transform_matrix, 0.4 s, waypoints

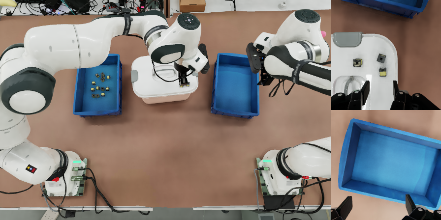R 373 -393 239, 1 0 -100, 99 11 1, 90. L 364 -46 231, 0 0 -100, -100 -9 0, 45. Camera -87 23 1040, 35 0 -94, 0 -100 -1
right matrix: -0.111 0.994 0.006 0.373 0.994 0.111 -0.003 -0.393 -0.004 0.006 -1.000 0.239; gripper: 0.090
left matrix: 0.086 -0.996 0.000 0.364 -0.996 -0.086 -0.002 -0.046 0.002 0.000 -1.000 0.231; gripper: 0.045

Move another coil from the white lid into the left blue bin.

right matrix: -0.122 0.993 0.000 0.373 0.992 0.122 -0.005 -0.393 -0.005 -0.001 -1.000 0.239
left matrix: 0.068 -0.998 -0.009 0.366 -0.998 -0.068 -0.001 -0.056 0.001 0.009 -1.000 0.175
